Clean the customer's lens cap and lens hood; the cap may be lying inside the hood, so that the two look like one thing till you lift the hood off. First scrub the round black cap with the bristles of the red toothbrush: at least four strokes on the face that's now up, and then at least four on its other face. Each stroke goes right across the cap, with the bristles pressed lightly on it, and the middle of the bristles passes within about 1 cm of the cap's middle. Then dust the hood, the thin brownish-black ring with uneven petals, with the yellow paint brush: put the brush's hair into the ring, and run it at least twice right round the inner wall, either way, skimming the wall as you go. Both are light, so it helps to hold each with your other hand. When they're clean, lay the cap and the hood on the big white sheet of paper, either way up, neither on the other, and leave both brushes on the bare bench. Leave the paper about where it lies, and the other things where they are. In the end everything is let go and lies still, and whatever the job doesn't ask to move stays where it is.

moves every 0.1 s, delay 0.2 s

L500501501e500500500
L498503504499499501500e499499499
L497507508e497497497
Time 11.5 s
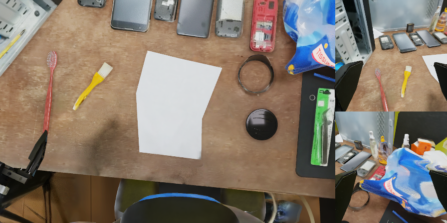C587 R568668268461526588592510537082e563674197 L436669252540528587591499458082e449681190

L496511512498498503500e495496495
L496514515497498503500e494494494
L496518518497497503500e493493494
L496522519496497503500e492492493
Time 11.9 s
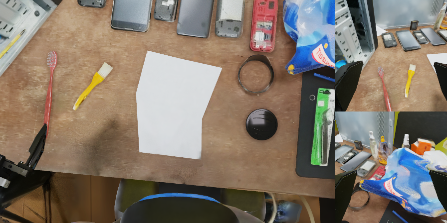C587 R568668268461526588592510537082e563674197 L434673255537532588592500461082e448680189

L498526519496496502500e492492492
L499528518496494502500e492491492
L500531515496493501500e493491491
L500533512495492501500e493491492
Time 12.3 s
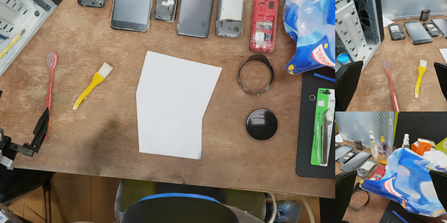C587 R568668268461526588592510537082e563674197 L432682262530538587594501467082e445677186

L499534507495491501500e493491493
L499534503494491500500e494491493
L499533499494491500500e495492494
L499529496494491501500e496492495
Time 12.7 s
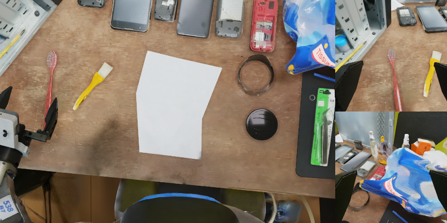C587 R568668268461526588592510537082e563674197 L432695264520546586597500477082e443674183

L499525494495492501500e497493495
L498518495497494501500e497495496
L498511496498496501500e498497498
L498503498e499498498
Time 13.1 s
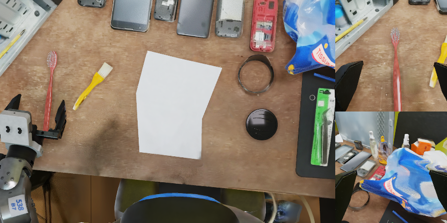C587 R568668268461526588592510537082e563674197 L432706262512553584599499487082e442672181

L498499500
L498497500
L498497500
L498497501
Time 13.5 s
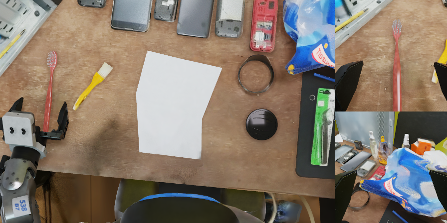C587 R568668268461526588592510537082e563674197 L432707262510554584599499488082e442671181

L498497501
L498497501
L498498500
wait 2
R498504500498500499500e500500499
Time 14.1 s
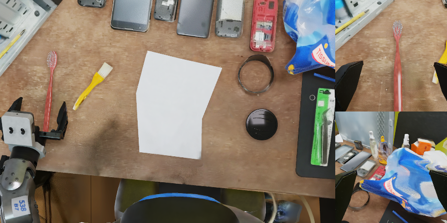C587 R568668268461526588592510537082e563674197 L431707262510554584599500489082e441671181

R493514499494499497500e499499496
R487529497488497493500e498499492
R480542493483496490500e497498488
R473550488480494487500e496497486
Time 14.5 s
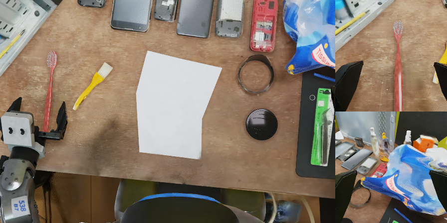C587 R566673267461533586592510539082e562674195 L431706262510553584599500489082e441671181

R467553482479492486500e495497483
R464552477480490485500e495496483
R462547472482489486500e494495482
R462540470486489488500e493494482
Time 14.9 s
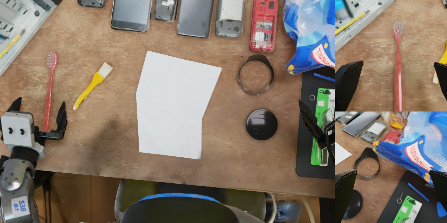C587 R556691261461560570589506545082e561672190 L431706262510553584599500489082e441671181

R464531470489489491500e493494483
R468522474492490493500e494495485
R474513480496492495500e495496489
R483507487498495497500e496497492
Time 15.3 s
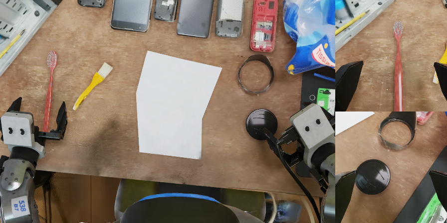C587 R544703250461575554583503555082e559670184 L431706262510553584599500489082e441671181

R491502494e498499496
R496499499
R498499500
hold
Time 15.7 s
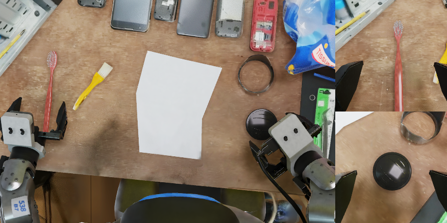C587 R540705247461577551581503559082e558669182 L431707262510553584599500489082e441671181

hold
hold
hold
hold
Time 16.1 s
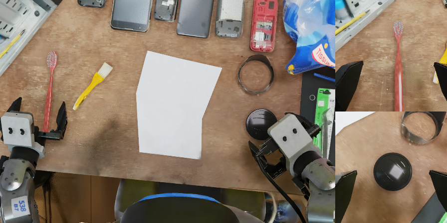C587 R540705247461577551581502559082e558669182 L431707262510553584599500489082e442671181

hold
R500505501 L501504502500500500460
R499511502 L501509503500499500460
R500517502 L502512503500499500467
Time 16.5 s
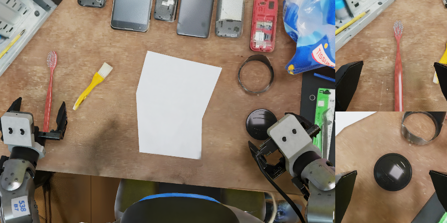C587 R539705247461576551581502559082e558670182 L431707262509553584599500489067e442672181

R499518503 L502513503500500500486
R499513503 L502509503500500500495
R499513503 L502510503
R498514503 L503511503
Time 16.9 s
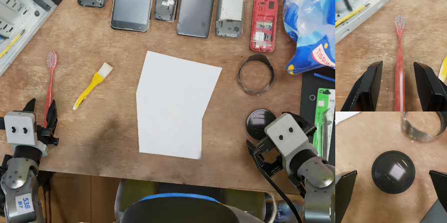C587 R539710247461577551581502559082e557670182 L431711262508554584600499491035e443673182

R498515503 L502512502
R498514503 L503511502
R498513503 L503510502
R498509502 L503507502
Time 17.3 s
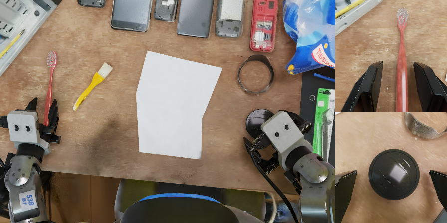C587 R538715248461577551581502559082e556671183 L431715263507554584600500492034e443675184

R499506501 L503505502
R500503501500500500460 L503504500499501499465
R500501501500500500460 L503504500499501499465
R500501500499500500460 L504504499499501499480
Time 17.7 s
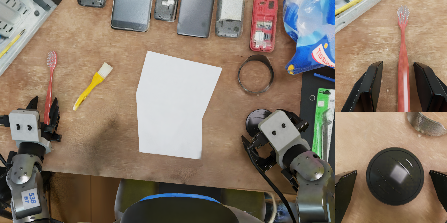C587 R538717249461577551581502559068e556672184 L431715264507552585600500491020e444676185

R499501500499500500460 L504503499499501499490
R499501500499500500460 L503503499498501499490
R500500500500500500460 L502503499498501499490
R500495499 L502498501
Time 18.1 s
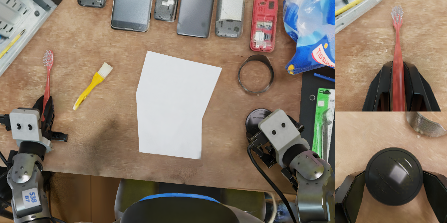C587 R538717249461577551581502559061e556672184 L431715264508552585600500491011e444676185

R500490500 L502492501
R500473501 L502476505
R501460501 L500459510
R500468500 L499464511503499501490
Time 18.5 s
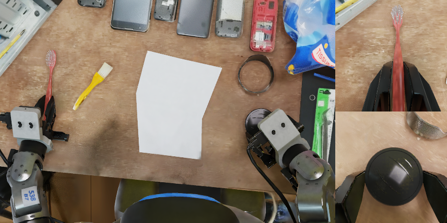C587 R538714249462577551581502559061e556672184 L432714264510556583599498489011e443675185

R500484500 L499479507503499501490
R501496500 L497491503503499501490
R501498501 L497493503
R501498501 L497493503503499501490
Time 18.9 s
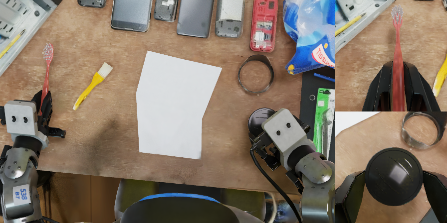C587 R538706249462577551581502558061e558672185 L433707266510555583599499489011e440673185

L497493503503499501490
L498494503
L499496501
L499498501
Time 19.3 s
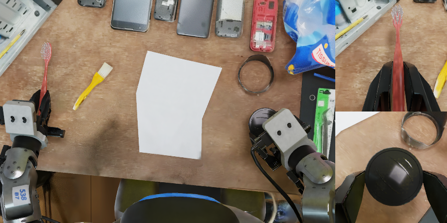C587 R538706249462577551581502558061e558671185 L432706267509554584599499490011e440673185

hold
hold
hold
R495497503507496497490 L505498498497503496490
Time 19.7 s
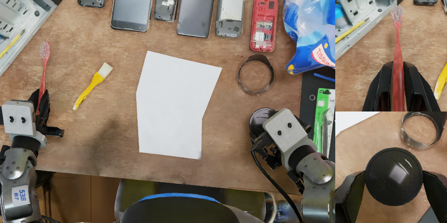C587 R538706249462577551581502558061e558671184 L432705267509553584599500490011e440672185

R491495506513492495490 L511496496494507492490
R487493509518489492490 L516495494493509490490
R486493510519488492490 L517495493492510489490
R486493510520488492490 L517495493492510489490
R486493509520487492490 L517495494492510489490
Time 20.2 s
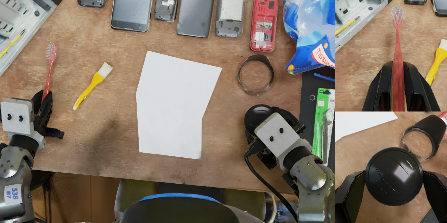C587 R535704252461569560574485566061e558669182 L436704266521557579598489482011e437670185

R485494509520487492490 L517495494492509488490
R485494508519488492490 L517495493492509488490
R485494507519488492490 L517494494492509488490
R485494507519488492490 L516495494492509489490
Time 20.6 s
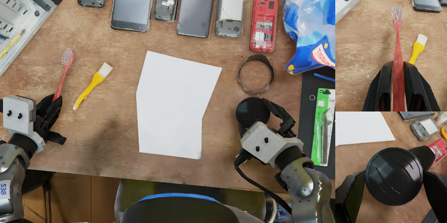C587 R531701255457557570561461569061e559668180 L442702263538561570593474472011e433668187

R485494507519488492490 L515494494492509489490
R484494507519488492490 L515495493492509489490
R484494506518487492490 L515494493492509488490
R484494506518487492490 L516495494492510488490
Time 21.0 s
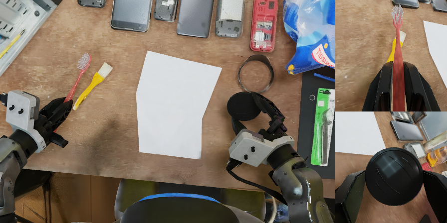C587 R527699259452545576547440565061e560668182 L447700262553561559585460465011e430665191

R485494506519488492490 L516495493492510488490
R485495506519488493490 L516495493491509488490
R485495505518488492490 L516495492491509488490
R484495505518487492490 L516495492491509488490
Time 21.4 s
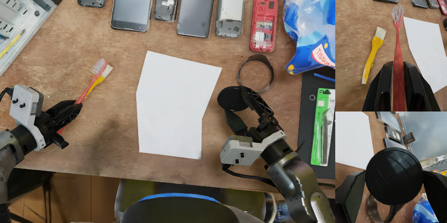C587 R522696262445531577531422554061e562669186 L453698260567557547574447459011e428664195

R484495505518488492490 L516495492491509489490
R485496505518488492490 L515494493491509489490
R486496505518488492490 L515494493491510488490
R486496505518487492490 L515494493491510488490
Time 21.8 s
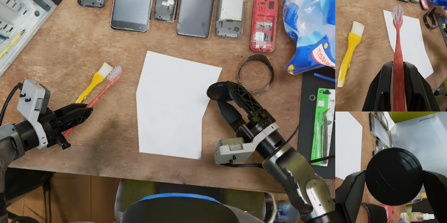C587 R517693265436520574516409538061e564671192 L459696258579551534562434457011e426663199

R485496505518488493490 L515495492491509489490
R485496504518488493490 L515494492491509489490
R486496505518488492490 L515494493491509489490
R486496505518488492490 L515494493491509489490
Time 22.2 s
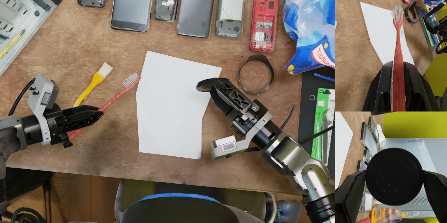C587 R512690268427509568503401516061e564673199 L464693256588542520547423456011e425663204

R487496506518488492490 L514494493491509489490
R487496505518488492490 L514494493491510489490
R487496506518488492490 L513494494491509490490
R488496506517489492490 L512496494492508491490
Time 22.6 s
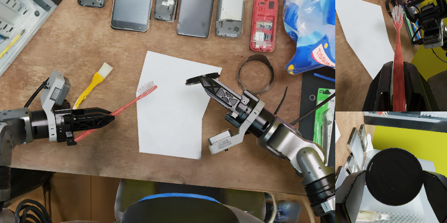C587 R507688270418502557493401493061e565674206 L470691254595531506530414459011e426663209

R492498504512493495490 L508497496494505494490
R493499503511494495490 L508497498495504495490
R492497505512493495490 L509497499495504495490
R492495506512493496490 L509497500496504495490
